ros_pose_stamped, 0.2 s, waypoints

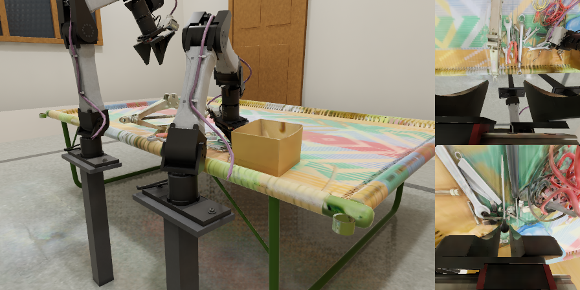R 382 -39 19, 18 14 -97, 97 -21 15, 20. L 273 271 300, 46 -2 -89, -2 -100 1, 87. Camera -369 -711 283, 68 69 -25, 71 -70 0
right_pose: {position: {x: 0.3815, y: -0.0385, z: 0.0190}, orientation: {x: 0.769, y: 0.629, z: 0.112, w: 0.004}}
right_gripper: {position: 0.0199}
left_pose: {position: {x: 0.2734, y: 0.2714, z: 0.3000}, orientation: {x: 0.972, y: -0.009, z: 0.236, w: 0.008}}
left_gripper: {position: 0.0870}

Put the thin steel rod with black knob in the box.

right_pose: {position: {x: 0.3827, y: -0.0460, z: 0.1018}, orientation: {x: 0.797, y: 0.581, z: 0.160, w: 0.023}}
right_gripper: {position: 0.0000}
left_pose: {position: {x: 0.2734, y: 0.2714, z: 0.3002}, orientation: {x: 0.972, y: -0.009, z: 0.237, w: 0.008}}
